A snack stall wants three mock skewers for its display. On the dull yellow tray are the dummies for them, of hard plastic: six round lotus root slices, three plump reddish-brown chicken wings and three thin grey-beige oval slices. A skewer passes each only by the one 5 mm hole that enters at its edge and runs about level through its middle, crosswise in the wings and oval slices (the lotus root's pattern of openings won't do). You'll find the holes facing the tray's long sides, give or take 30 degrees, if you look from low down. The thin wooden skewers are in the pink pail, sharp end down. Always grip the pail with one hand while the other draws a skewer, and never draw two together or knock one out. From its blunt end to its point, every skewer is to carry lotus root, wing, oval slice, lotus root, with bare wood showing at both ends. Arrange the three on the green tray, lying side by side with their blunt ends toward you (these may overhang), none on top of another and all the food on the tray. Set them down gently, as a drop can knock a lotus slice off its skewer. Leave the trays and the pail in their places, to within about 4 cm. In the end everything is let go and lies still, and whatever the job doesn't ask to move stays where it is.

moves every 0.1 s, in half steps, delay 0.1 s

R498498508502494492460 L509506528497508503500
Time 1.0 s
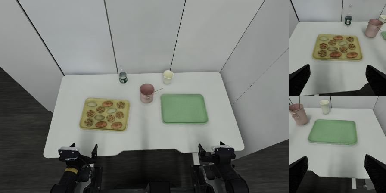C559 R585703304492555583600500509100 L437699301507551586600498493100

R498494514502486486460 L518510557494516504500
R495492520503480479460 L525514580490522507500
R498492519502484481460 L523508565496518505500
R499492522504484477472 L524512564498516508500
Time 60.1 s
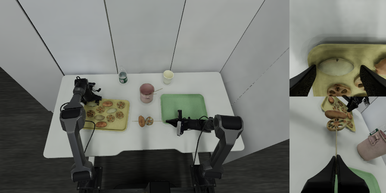C559 R540741347413540529500441581001 L419753383501600497600499493078

L499516497
L499514497
L497514497
L497514497
L497514497
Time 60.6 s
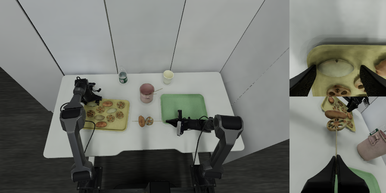C559 R540741347413540529500441581001 L419753383501600498600499494078

L497512497
L498510495
L498508495
L498508495
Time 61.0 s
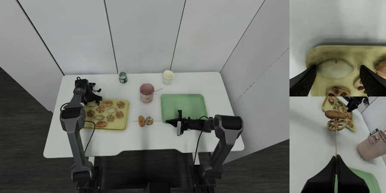C559 R540741347413540529500441581001 L419754384501600498600499494078

L498508495
L498508495
L498508495
L498508495
L498508495
L498508495
L498508495
L498508495
L498508495497500501495
L498508495497500501495
L500508496498500499495
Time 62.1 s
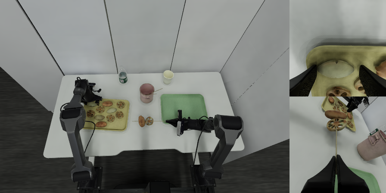C559 R540741347413540529500441581001 L418754384500600498600500494074

L502506496498500499495
L502506496498500499495
L504506495498500499495
L502506495496500498495
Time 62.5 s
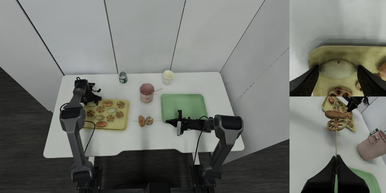C559 R540741347413540529500441581001 L418754384500600499600500494067

L502506495496500498495
L504506495496500498495
L504506495496500498495
L507468494503502499508
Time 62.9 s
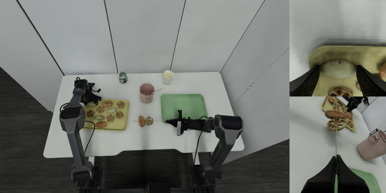C559 R540741347413540529500441581001 L418754384500600499600500494066

L510430493506504501500
L533424480508520502500
L556422477511536501500
L572428478514548502500
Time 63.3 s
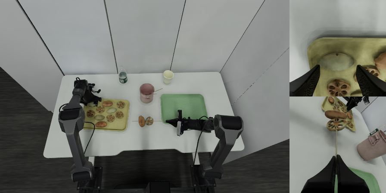C559 R540741347413540529500441581001 L421750379500600498599499488065

L576438478514554502500
L573444480514554502500
L569448479514554502500
L565450479515552500500
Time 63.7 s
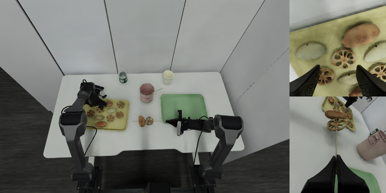C559 R540741347413540529500441581001 L433746372500600499592499461065

L563452478515552500500
L560454479513554500500
L562456480513554500500
L562458480513554500500
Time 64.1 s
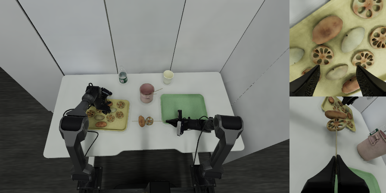C559 R540741347413540529500441581001 L442744365501600499577499436065

L563460478512552499500
L562464480512552499500
L560466479512552499500
L562470480512554499500
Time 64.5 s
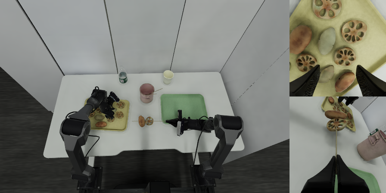C559 R540741347413540529500441581001 L451743359501600499557499418065

L562472480512554499500
L562474480512554499500
L562476480512552497500
L562478480511552496500
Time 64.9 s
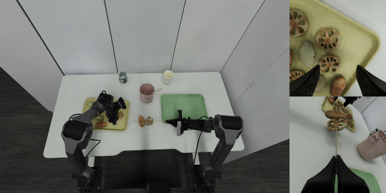C559 R540741347413540529500441581001 L460744353501600499531499405065

L557480482511546496500
L547480489511536496500
L544476496509526495500
L541474501509520495500
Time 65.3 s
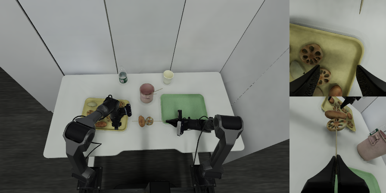C559 R540741347413540529500441581001 L466746348501600499510499401065

L538472504507516494500
L534472507506512496500
L533474509506510496500
L533474511506510496500
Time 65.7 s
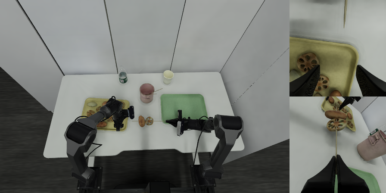C559 R540741347413540529500441581001 L470746347501600499504499400065

L531474510504508495500
L531474510504508495500
L524472509504508495500
L519472511506506496500
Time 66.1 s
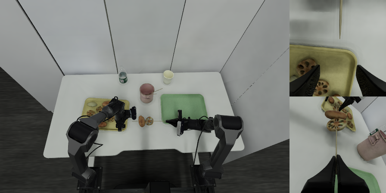C559 R540741347413540529500441581001 L473746347501600498501498400065

L517472512506504496500
L516472514507504494500
L514472513507504494500
L513472515506502496500
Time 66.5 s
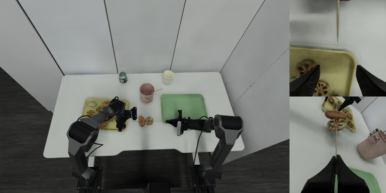C559 R540741347413540529500441581001 L473746347502600498500498400065

L512474512506502496500
L507480508
L505488504
L502494501
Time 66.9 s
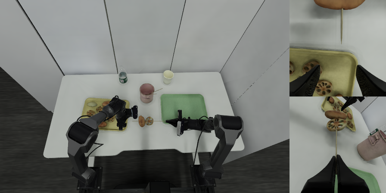C559 R540741347413540529500441581001 L475743348503600500499500400065

hold
hold
hold
hold
L480500515500484500518
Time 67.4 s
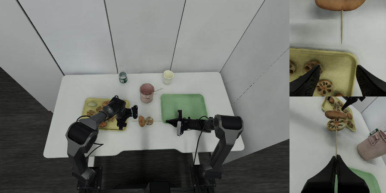C559 R540741347413540529500441581001 L475743348503600500499501400065

L460498530500468500518
L444498540500454500510
L436500543497448501500
L435504541497448501500
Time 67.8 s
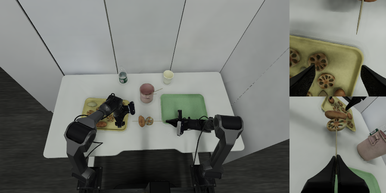C559 R540741347413540529500441581001 L469741353504600502517502402082

L433508540497448501500
L432510537497448501500
L432510537497448501500
L431510536497448501500
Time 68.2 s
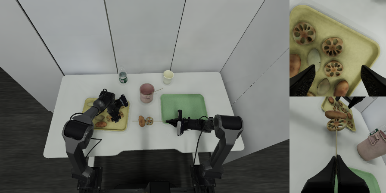C559 R540741347413540529500441581001 L459741360503600503543501410082

L431512536497448501500
L431512536497446501500
L431512536497446501500
L429512536497448501500
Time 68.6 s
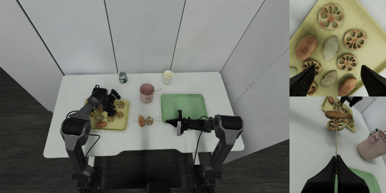C559 R540741347413540529500441581001 L449741366503600504567501425082

L427512535497448501500
L427512535497448501500
L426512537497448501500
L428512537497448501500
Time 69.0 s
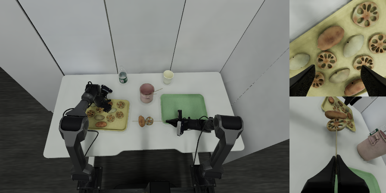C559 R540741347413540529500441581001 L438742373502600505584500447082

L426514537497448501500
L430514532497452501500
L437514528497456501500
L446514522497464501500
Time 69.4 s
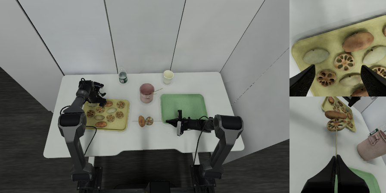C559 R540741347413540529500441581001 L428742379502600505595500470082

L463512514497476501500
L469512510497480501500
L472512509497482501500
L470512508497482501500
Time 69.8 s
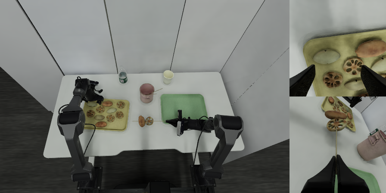C559 R540741347413540529500441581001 L424743381501600505598500481082

L470512508497482503500
L473512507497482503500
L473512507497484501500
L473512507497484501500
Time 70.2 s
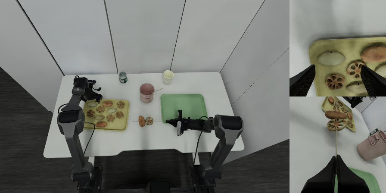C559 R540741347413540529500441581001 L422743383501600505599499489082

L476510504497488501500
L482510501497490503500
L486510498497494503500
L488510497
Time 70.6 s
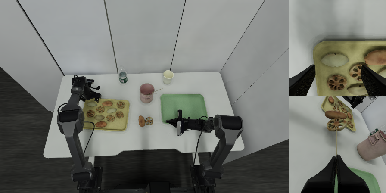C559 R540741347413540529500441581001 L420743384501600505600499493082

L488512497
L487512499
L489510499
L494506499
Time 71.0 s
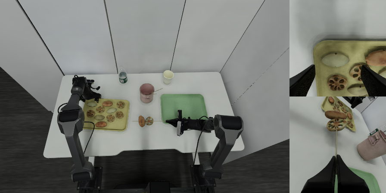C559 R540741347413540529500441581001 L419745383501600503600500493082

L496500500
hold
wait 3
L497518501496496498495
L496532500492494498495
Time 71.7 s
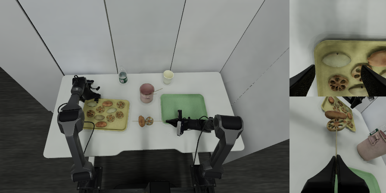C559 R540741347413540529500441581001 L419745384500600503600500494080

L495540498487494499495
L496538494490496498500
L500530496494498499500
L501520498
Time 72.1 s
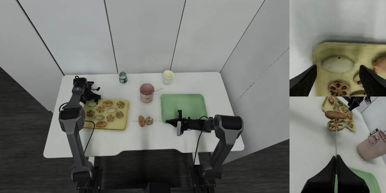C559 R540741347413540529500441581001 L418751383501600498600499497076

L501518498
L501518498
L503518499
L505520498
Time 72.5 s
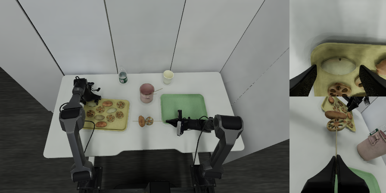C559 R540741347413540529500441581001 L418752383501600498600499498076

L509520495
L511524494
L511522496
L507518494
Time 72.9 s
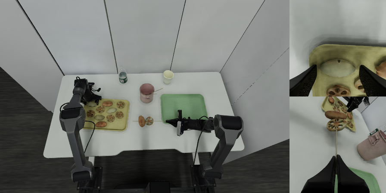C559 R540741347413540529500441581001 L418753384501600498600499498076

L505516494
L505516494
L505516494
L505514494
L502512495
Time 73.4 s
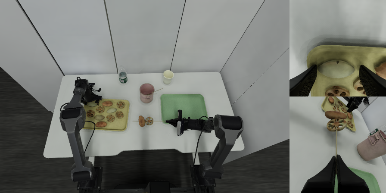C559 R540741347413540529500441581001 L419754383501600498600499498076

L501510494
L501510494
L500508496
L500508496
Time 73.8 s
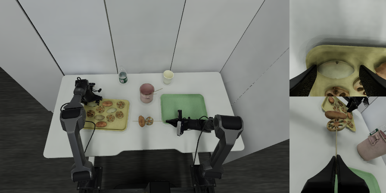C559 R540741347413540529500441581001 L419754383501600498600499497076

L500506496
L499504497
L501504498
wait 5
L501502498498500499495
L499502497498500499495
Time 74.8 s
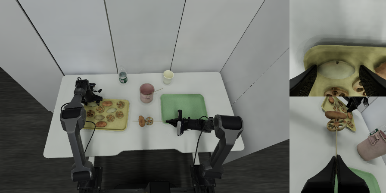C559 R540741347413540529500441581001 L419755383500600498600500497074

L501502498498500499495
L503502499501500498495
L503502499501500498495
L503502499501500498495
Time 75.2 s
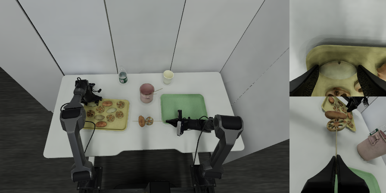C559 R540741347413540529500441581001 L418755383500600498600500498068

L503502497498500499495
L503502497498500499495
L506466496503502499508
L508432497509502500500
